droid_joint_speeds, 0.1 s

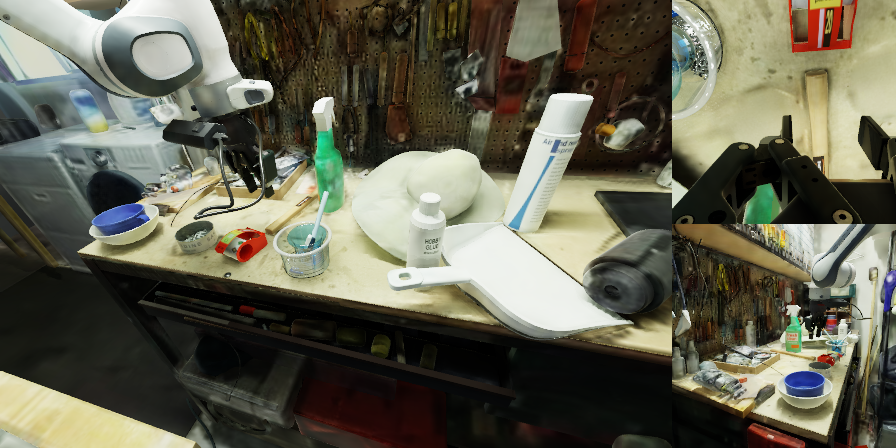R joints -18 5 -7 -127 -1 140 -5, 518 -251 116, 12 -6 -99, 36 93 -2, 52. Camera 66 -569 365, 79 27 -55, 28 -96 -8

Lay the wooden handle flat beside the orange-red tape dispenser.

[0.00, -0.02, 0.00, -0.04, -0.03, 0.05, 0.01, 0.40]
